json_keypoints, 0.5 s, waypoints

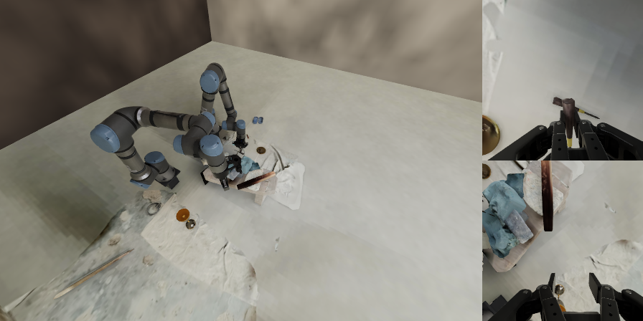R 588 -283 510, 6 7 -100, 77 -64 0, 53. L 343 285 70, 0 0 -100, -92 -38 0, 16. Camera 865 -590 1245, -31 52 -80, 86 51 0
{"right": {"points": [581.0, -291.4, 629.1, 559.7, -259.8, 509.5, 616.0, -307.0, 509.5]}, "left": {"points": [342.6, 284.9, 190.0, 326.2, 277.9, 70.0, 359.1, 291.5, 70.0]}}

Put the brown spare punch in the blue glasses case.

{"right": {"points": [581.0, -291.4, 629.0, 559.9, -260.0, 509.5, 615.8, -306.9, 509.5]}, "left": {"points": [380.7, 454.0, 187.7, 371.5, 450.6, 67.7, 390.3, 457.2, 67.7]}}
